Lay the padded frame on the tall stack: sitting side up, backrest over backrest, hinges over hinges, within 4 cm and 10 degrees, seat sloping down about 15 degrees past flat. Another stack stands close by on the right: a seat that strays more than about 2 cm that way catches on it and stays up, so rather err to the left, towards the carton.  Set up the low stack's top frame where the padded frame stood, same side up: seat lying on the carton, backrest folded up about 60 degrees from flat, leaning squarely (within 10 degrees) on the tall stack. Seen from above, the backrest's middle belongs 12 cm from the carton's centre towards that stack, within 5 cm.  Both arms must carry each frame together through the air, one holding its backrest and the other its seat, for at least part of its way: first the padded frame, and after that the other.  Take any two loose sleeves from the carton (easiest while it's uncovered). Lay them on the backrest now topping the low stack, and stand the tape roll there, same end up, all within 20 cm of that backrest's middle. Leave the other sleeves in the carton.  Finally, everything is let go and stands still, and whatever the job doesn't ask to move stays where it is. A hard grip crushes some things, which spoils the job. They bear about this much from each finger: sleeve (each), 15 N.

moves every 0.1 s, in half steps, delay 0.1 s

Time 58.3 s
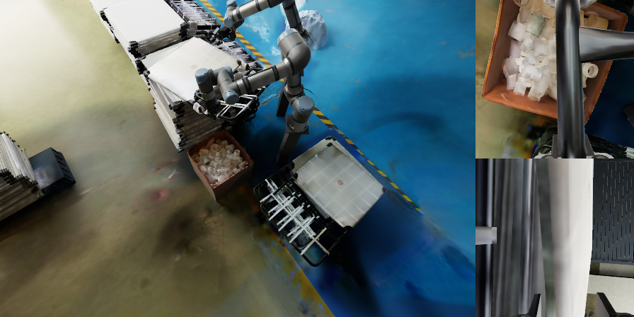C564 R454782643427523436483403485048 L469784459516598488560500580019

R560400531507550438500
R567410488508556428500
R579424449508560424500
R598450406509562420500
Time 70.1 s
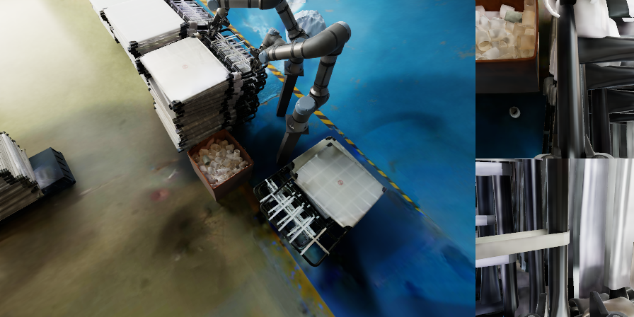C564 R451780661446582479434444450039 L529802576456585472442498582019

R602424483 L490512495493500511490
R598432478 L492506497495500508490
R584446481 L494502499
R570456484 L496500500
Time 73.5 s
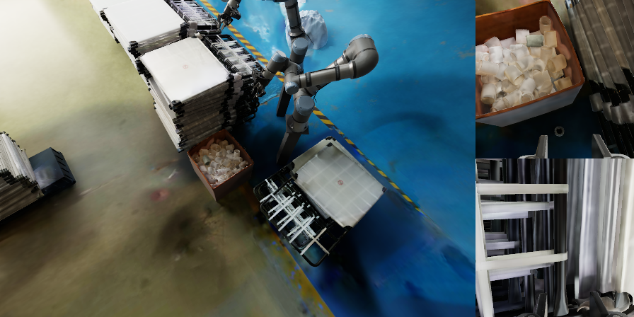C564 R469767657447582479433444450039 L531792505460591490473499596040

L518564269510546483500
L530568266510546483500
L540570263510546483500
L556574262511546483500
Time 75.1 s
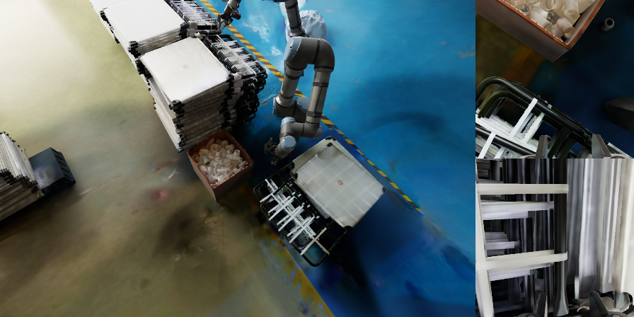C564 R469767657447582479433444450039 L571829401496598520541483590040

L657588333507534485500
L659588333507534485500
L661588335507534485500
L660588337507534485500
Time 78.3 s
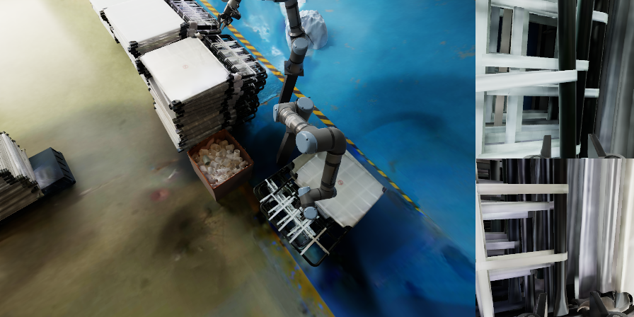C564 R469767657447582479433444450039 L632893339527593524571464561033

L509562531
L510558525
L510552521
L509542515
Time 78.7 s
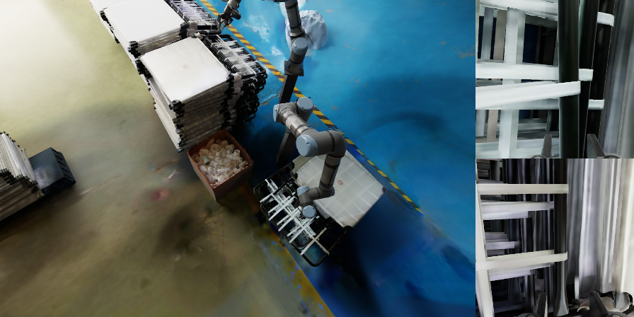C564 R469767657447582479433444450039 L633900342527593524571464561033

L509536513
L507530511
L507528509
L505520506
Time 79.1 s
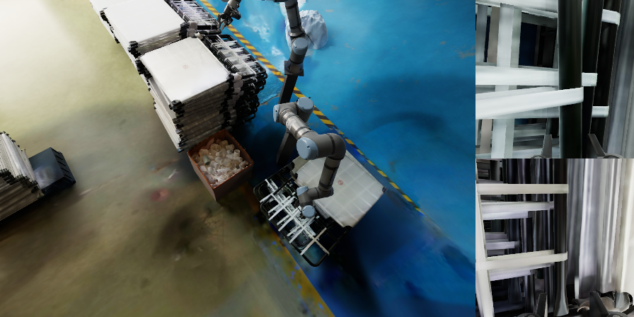C564 R469767657447582479433444450039 L634904343527593524571464561033

L504514504
L502508502
hold
hold
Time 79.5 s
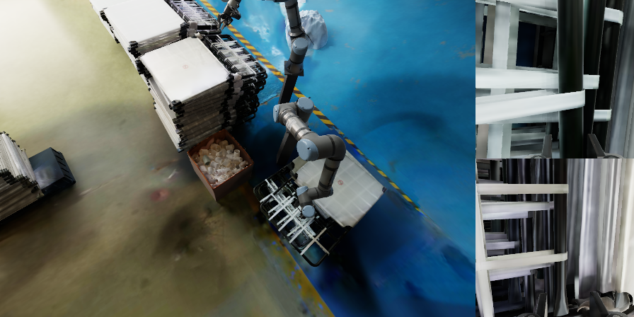C564 R469767657447582479433444450039 L634906344527593524571464561033

hold
hold
L500498498500500500468
L500498498500500500468
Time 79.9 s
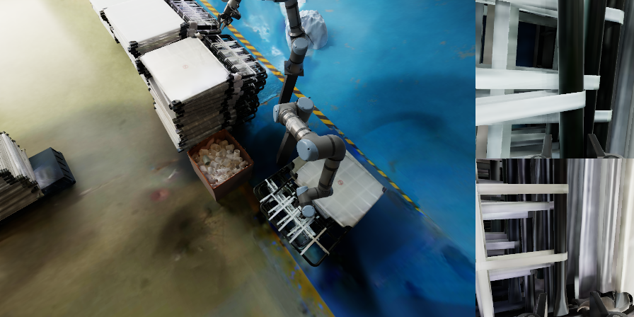C564 R469767657447582479433444450039 L634906344527593524571464561033

L500498498500500500468
hold
L498500498500500502481
L498500498500500500481
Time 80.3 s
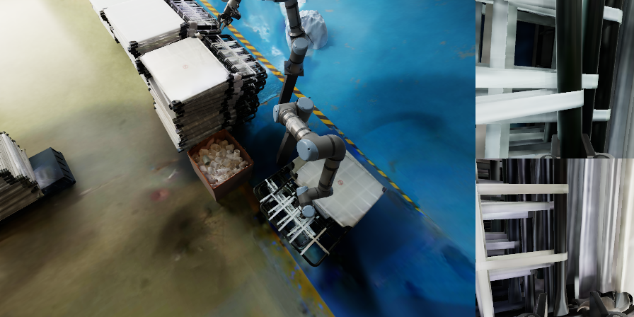C564 R469767657447582479433444450039 L635906344527593524571463561020

L498500498500500500481
L496500498
L498500498
L496486498
L496472498
L481458486
L466446475
L441454457
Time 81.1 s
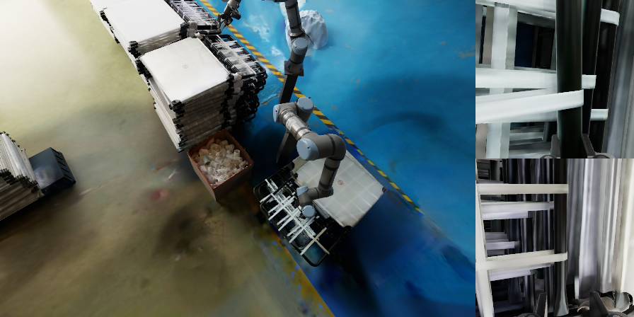C564 R469767657447582479433444450039 L633902343527593525571463560020

L423466441
L408476430498502500490
L400484425
L394492423
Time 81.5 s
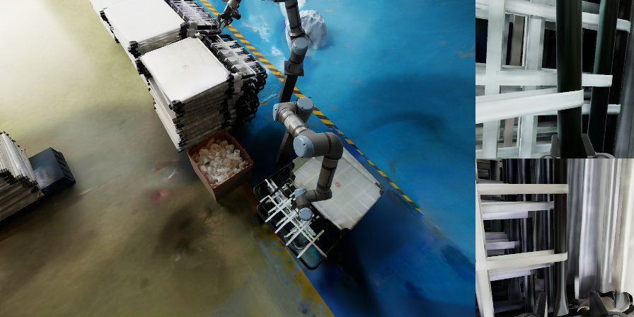C564 R469767657447582479433444450039 L623899335528593524571463560020

L392496425498504500490
L390498422
L390498422
L402508429
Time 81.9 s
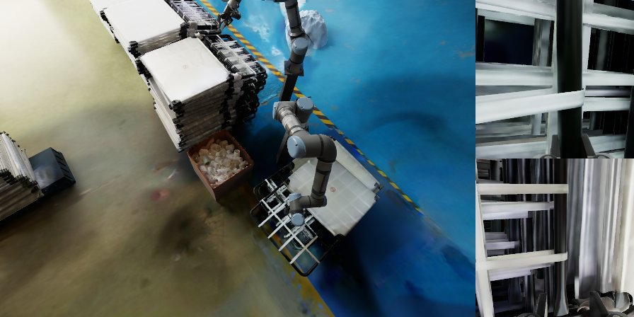C564 R469767657447582479433444450039 L612899328528593523572464560020

L411520438
L435530456
L456536470
L475530482
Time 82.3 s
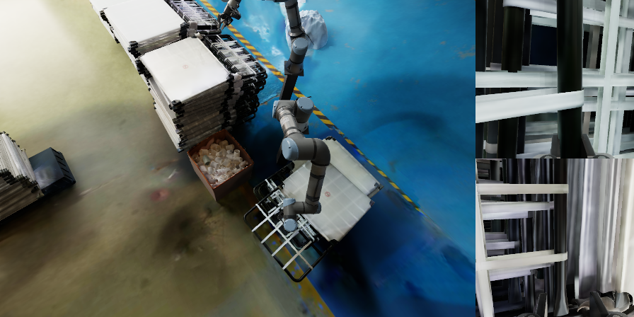C564 R469767657447582479433444450039 L602902321528593523572464559020

L487520491
L493510493
L494504496
L496500498
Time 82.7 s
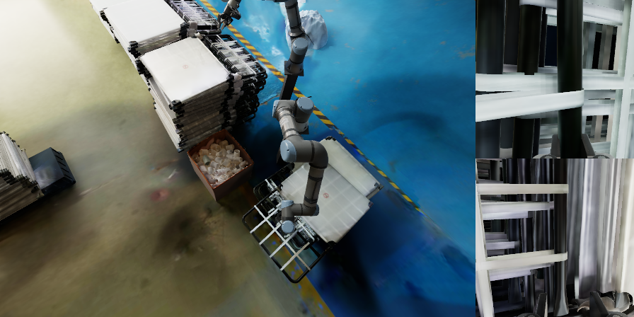C564 R469767657447582479433444450039 L601904320528593523572464559020

L496500498
hold
hold
hold
hold
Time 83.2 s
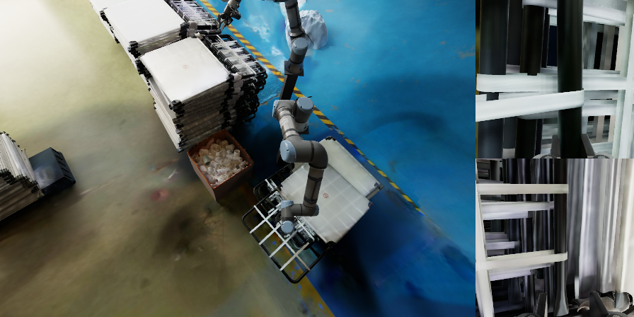C564 R469767657447582479433444450039 L601904320528593523572464559020

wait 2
L500498500500502500539
L500498500500502500539
L495478494500502500539
L489458491500500500539
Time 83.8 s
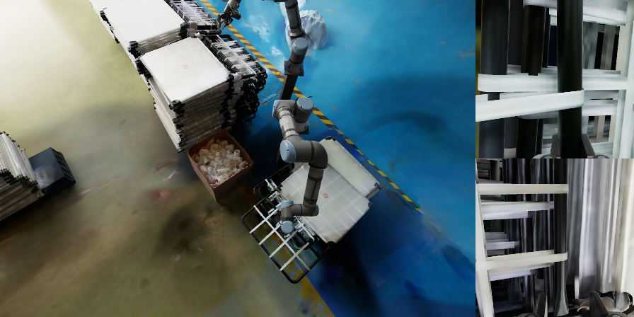C564 R469767657447582479433444450039 L600904319528593523572464559030

L468420495500496502528
L450388502498492502512
L414378541492478503500
L387376581486468503500
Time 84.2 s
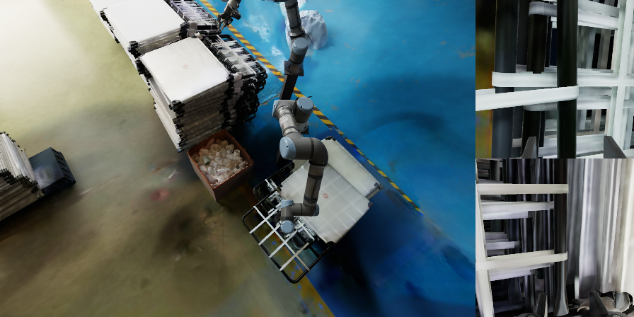C564 R469767657447582479433444450039 L596894319527594522571465561059

L364390617482456504500
L349404642478450504500
L338424655476444504500
L332438662476440504500
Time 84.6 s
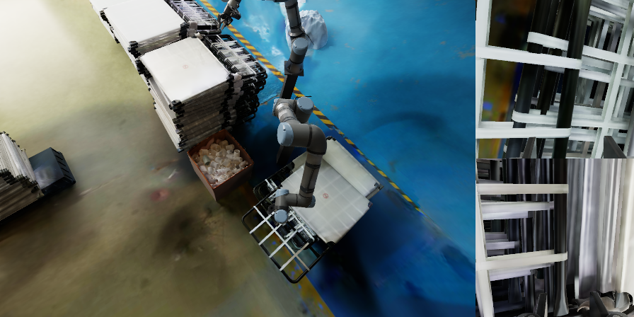C564 R469767657447582479433444450039 L579881332522596518559472575059

L323456664473438506500
L319468663473438506500
L313482663471438506500
L312492661471438506500
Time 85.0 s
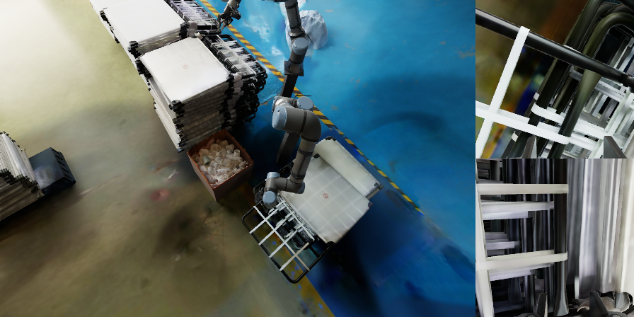C564 R469767657447582479433444450039 L558875351516598512538482591059

L310500658471438506500
L308506656473436506500
L308510654473436506500
L306514654473436506500
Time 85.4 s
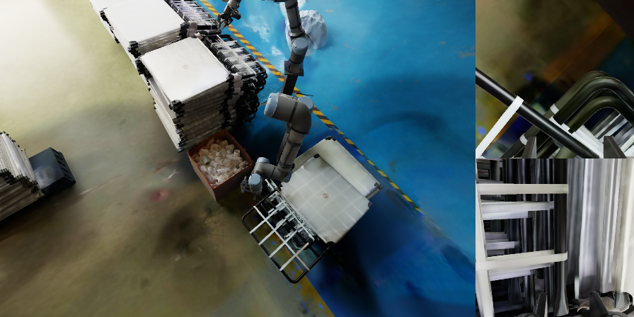C564 R469767657447582479433444450039 L531875372512599503510496599059

L306514654471436506500
L308516654471436506500
L310518654471436506500
L310520654471436506500
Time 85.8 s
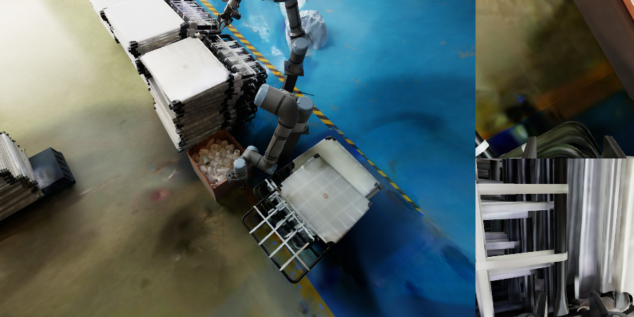C564 R469767657447582479433444450039 L508877389510599493484509598059

L308524652471438506500
L310528652473438506500
L319556649475442506500
L329582648478446504500
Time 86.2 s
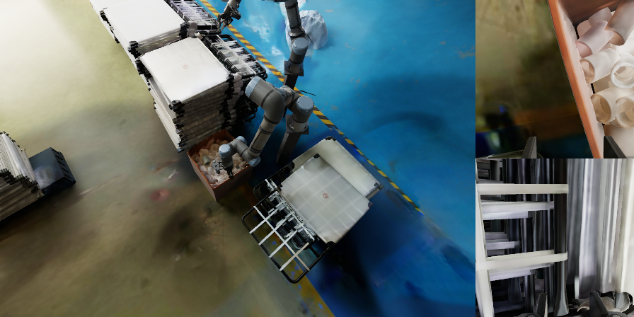C564 R469767657447582479433444450039 L487879405510598485462518591059

L361616629482458502500
L388642611486468501500
L427640582490480501500
L453630560494488499500
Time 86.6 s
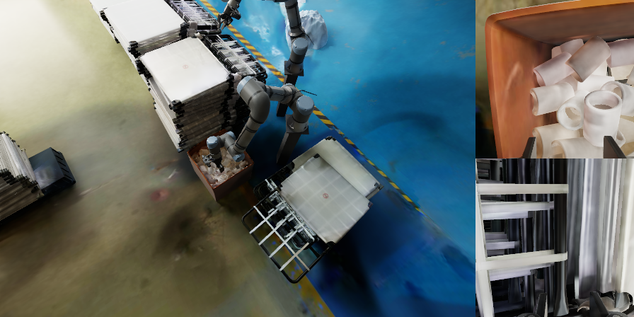C564 R469767657447582479433444450039 L470893420512597479447524581059

L475594536498492500500
L488562521
L497536512
L501520506
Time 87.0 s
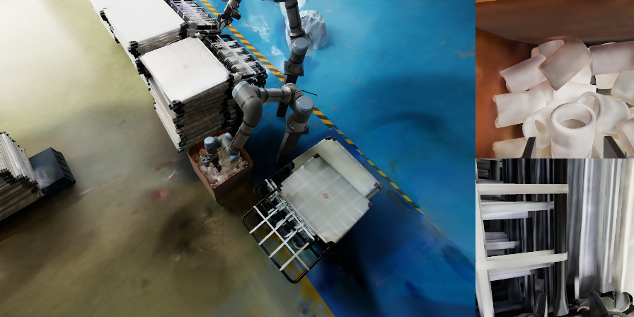C564 R469767657447582479433444450039 L467903424512597479444525579059

L502512504
L504508502
L502504502
hold
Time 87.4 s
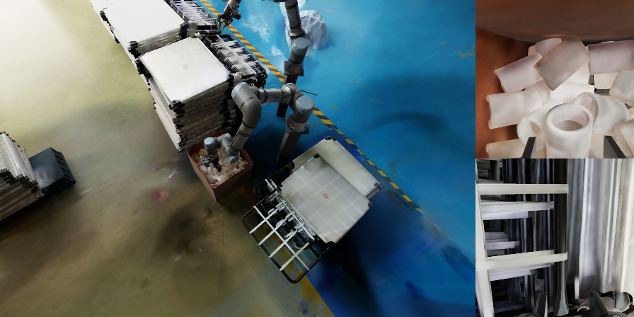C564 R469767657447582479433444450039 L467905424513597479444525579059

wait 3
L502508498498502500500
L502518496
L504534494498504500500
L507550493
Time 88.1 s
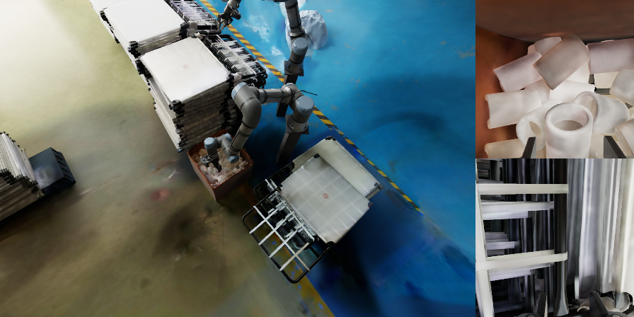C564 R469767657447582479433444450039 L467906424513597479444525579059

L505554490
L507554491
L505546488
L505538490
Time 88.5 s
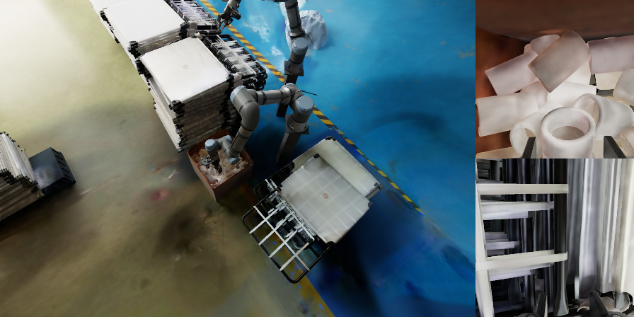C564 R469767657447582479433444450039 L468913423513597478445525580059

L505532490
L503530490
L503522492
L503514494
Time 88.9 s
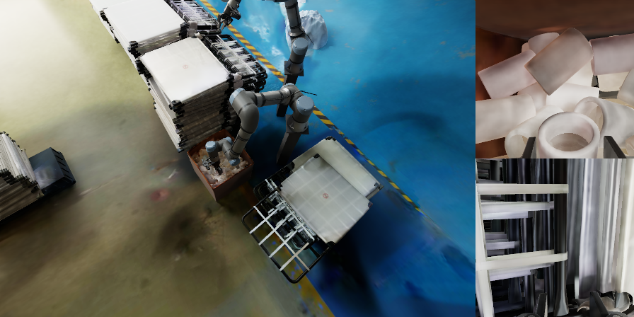C564 R469767657447582479433444450039 L468916423513597478445525580059

L500508496
L500504496
hold
hold
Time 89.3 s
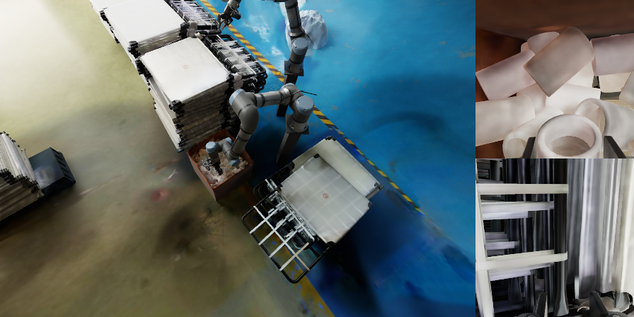C564 R469767657447582479433444450039 L468917422513597478445525580059

hold
L500500498498502500490
L500500500498502500490
L500500500500502500490
hold
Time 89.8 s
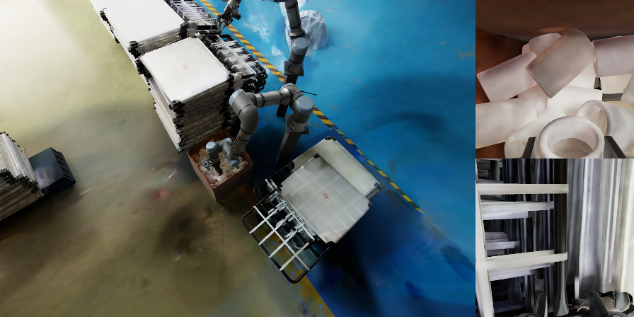C564 R469767657447582479433444450039 L468917422512597477446526580049

hold
hold
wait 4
L500500500500500500506
L500498500500500500506
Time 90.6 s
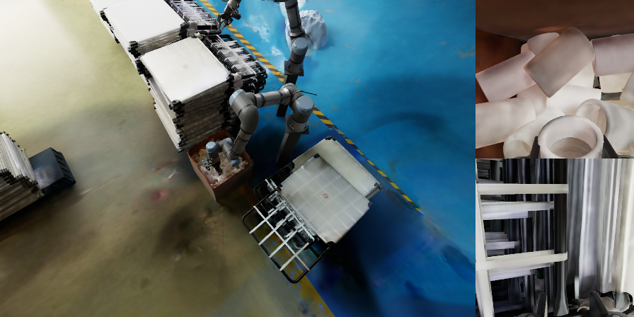C564 R469767657447582479433444450039 L469917422512597478446525580049

L500498500498500500506
L500498500498500500506
L498498498
hold
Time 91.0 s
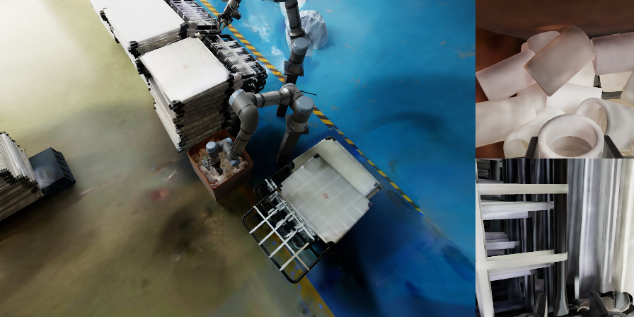C564 R469767657447582479433444450039 L469917422513597478446526580055

hold
hold
hold
L498500500500500500493
L498500500500500500493
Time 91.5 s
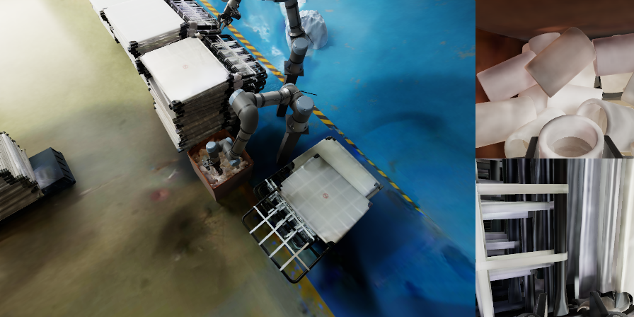C564 R469767657447582479433444450039 L468917422512597477446526580055

L500500500502500500493
hold
hold
hold
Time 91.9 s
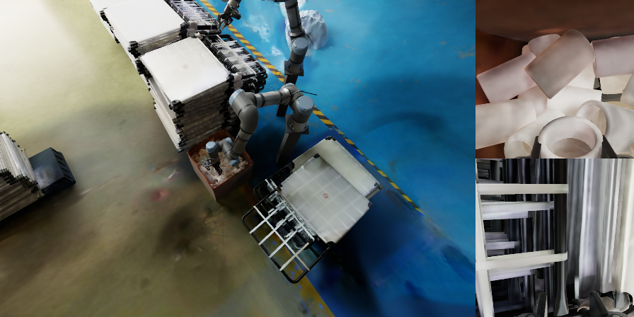C564 R469767657447582479433444450039 L468917422512597477446526580048

hold
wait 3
L500486504
L497470508
L499432512
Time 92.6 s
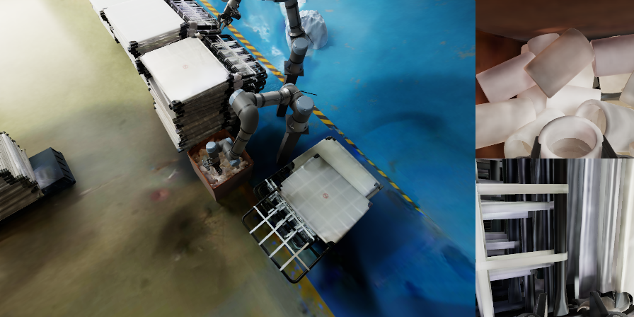C564 R469767657447582479433444450039 L468916422512597478446525581048

L499400516
L520356506
L541324493
L582320477500498500500
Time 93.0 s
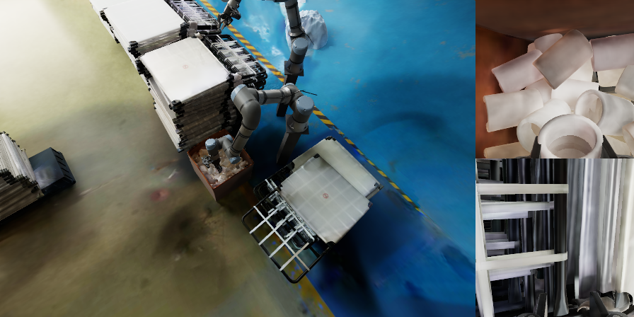C564 R469767657447582479433444450039 L471900423513597478446525581048

L618326462502498498500
L659360449504498496500
L686392440508498495500
L706422433510498495500
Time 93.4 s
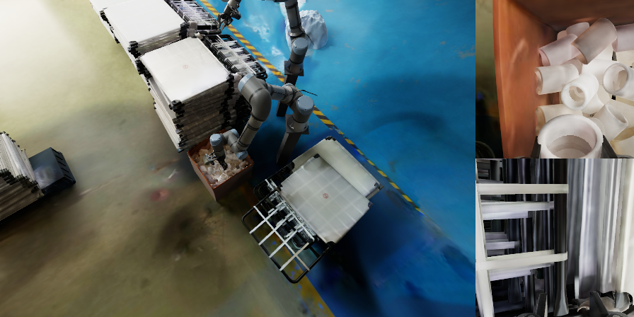C564 R469767657447582479433444450039 L488882418514597480446524581048

L719442430512498495500
L725454429512498495500
L727462429512498495500
L727464431512498495500
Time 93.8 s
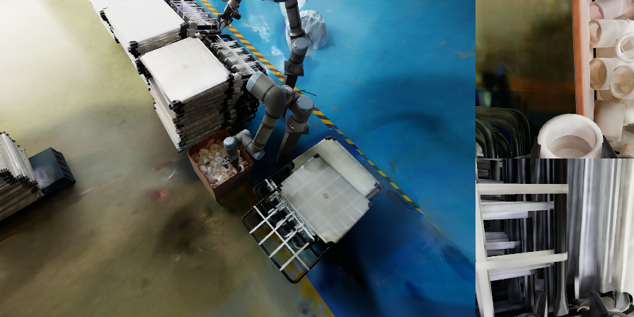C564 R469767657447582479433444450039 L512877410517597485446522581048

L729466431512498495500
L730468435512498495500
L732468438512498495500
L733472446513498493500
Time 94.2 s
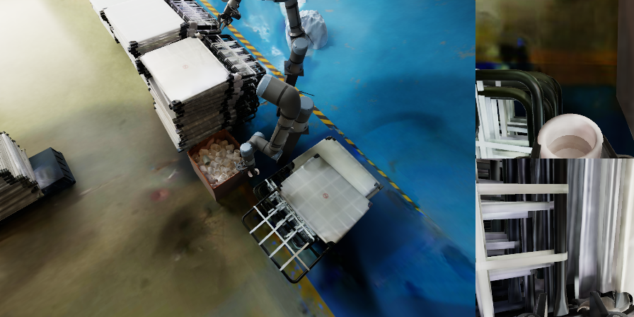C564 R469767657447582479433444450039 L539873402519598491446518582048

L735472452513498493500
L738476464513498493500
L741478472513498493500
L742482487513498493500
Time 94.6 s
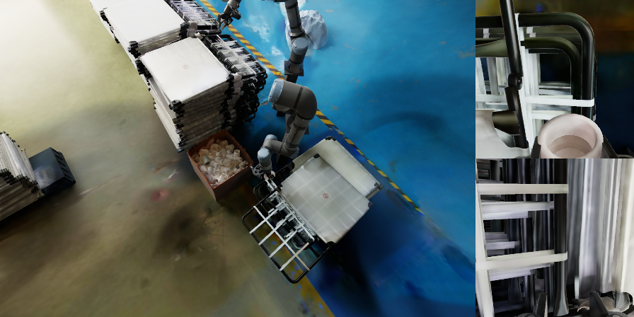C564 R469767657447582479433444450039 L568870396522597497446515583048

L743484497513498493500
L742488509513498493500
L743492517513498493500
L742494531513496493500
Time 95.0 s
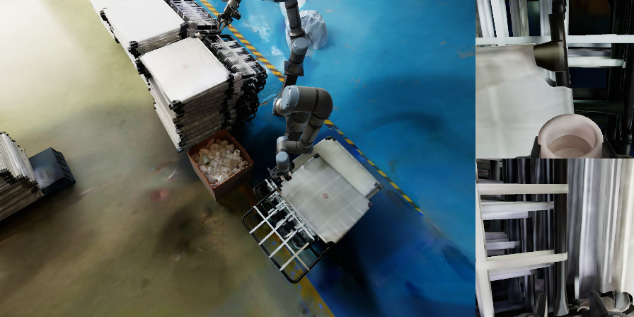C564 R469767657447582479433444450039 L601868396525597503445511583048

L742498539513496493500
L738502552513496493500
L735506564515498493500
L733508574515498493500
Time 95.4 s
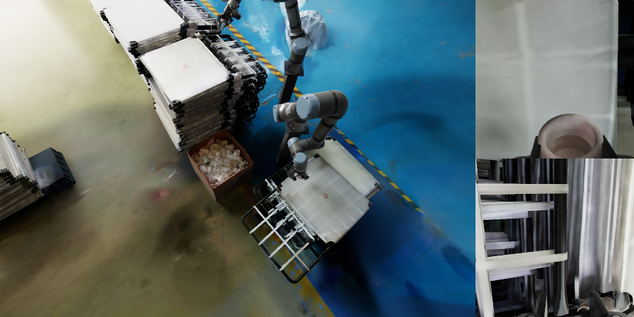C564 R469767657447582479433444450039 L630868401527596509444508583048

L732510582515498493500
L729512590515498493500
L729514594513498493500
L727514596513498493500
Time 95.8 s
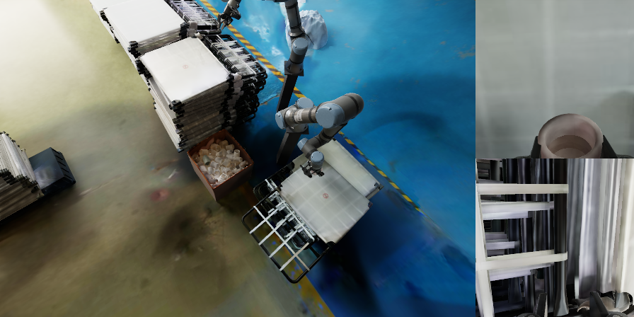C564 R469767657447582479433444450039 L654869410530594514444505583048

L727514598513498493500
L727516596513498493500
L727520598515498493500
L705552588513498493500
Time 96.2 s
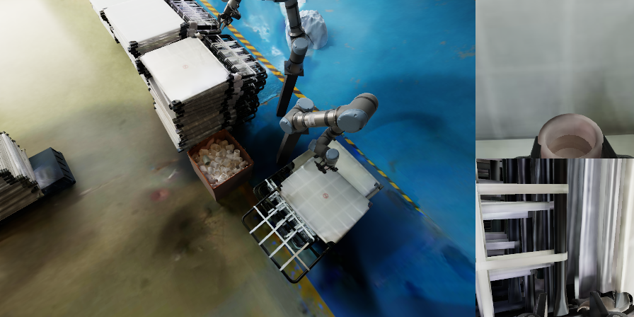C564 R469767657447582479433444450039 L685872422532593520443502582048

L684582580511498493500
L634602558508498495500
L591612540506498497500
L552600525
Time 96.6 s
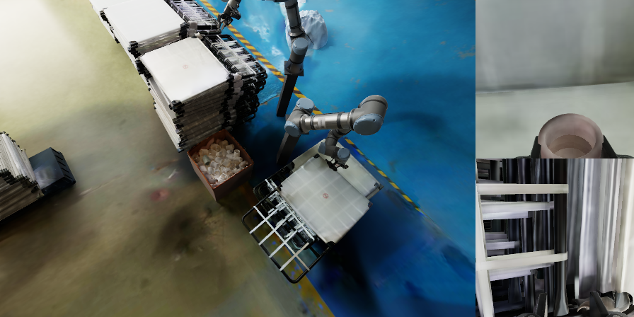C564 R469767657447582479433444450039 L703882430534591524443500582048

L527586512
L514560505
L508538503
L504520500
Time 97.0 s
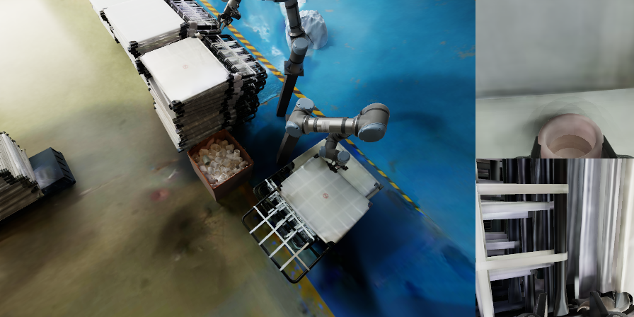C564 R469767657447582479433444450039 L705890431534591525442499582048

L504510500
L502504500
hold
hold
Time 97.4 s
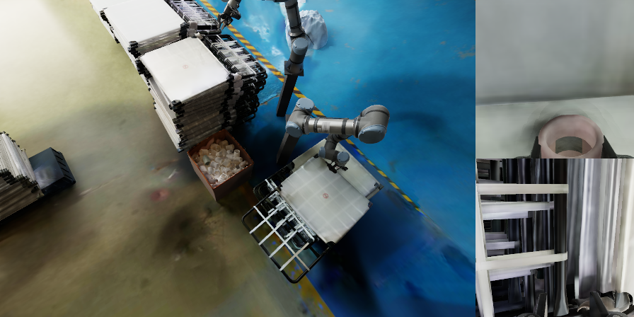C564 R469767657447582479433444450039 L705891431534591525442499582048

hold
hold
hold
hold
L500500500500500500511
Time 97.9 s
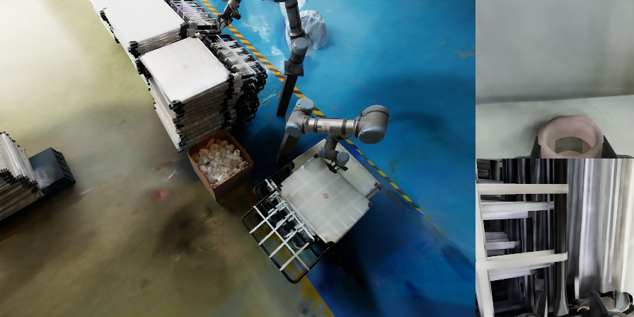C564 R469767657447582479433444450039 L705891431534591525442499582048

L500500500500500500511
L493480493500500500511
L485462489500500500511
L460428476498498500500
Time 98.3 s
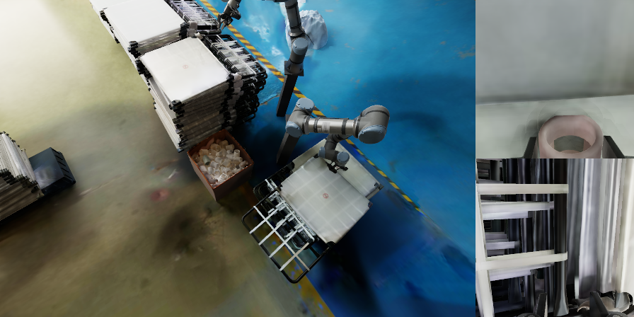C564 R469767657447582479433444450039 L705890431534591525442499582059

L437402466
L390402450494488499500
L349410439492482499500
L313428430488474499500
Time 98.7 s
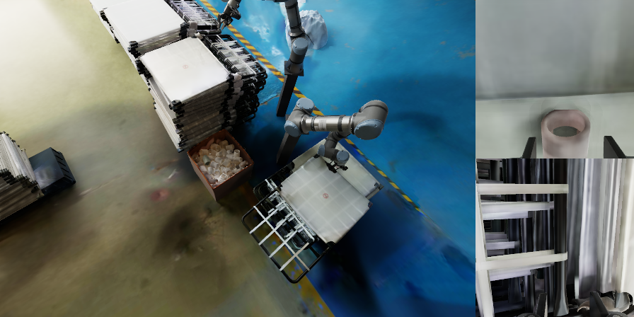C564 R469767657447582479433444450039 L693878425533591524439501579059

L290444426488470499500
L276456425486468499500
L270464424486466499500
L265468426486464499500
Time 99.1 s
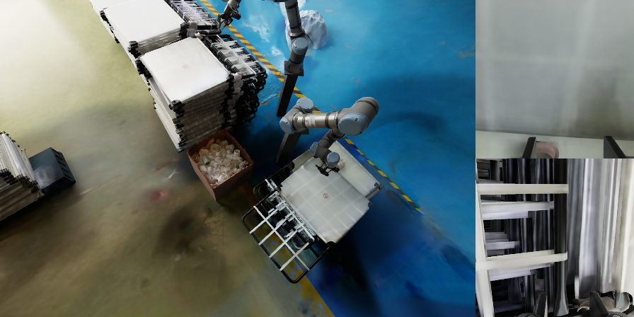C564 R469767657447582479433444450039 L671873416531592523431505572059

L265468426486464499500
L263470432486464497500
L263472436486464497500
L260474441484464497500
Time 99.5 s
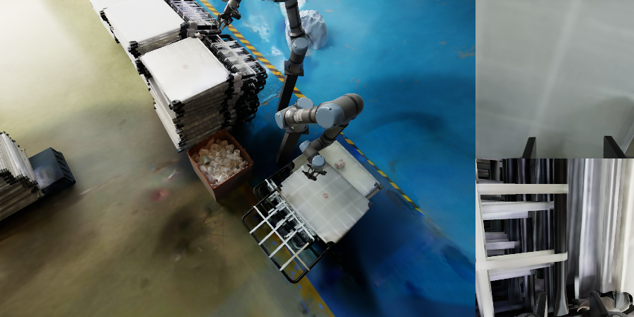C564 R469767657447582479433444450039 L639869406528593522420511558059

L257476449484464499500
L254480461484466499500
L253484473484466499500
L252488487486466499500
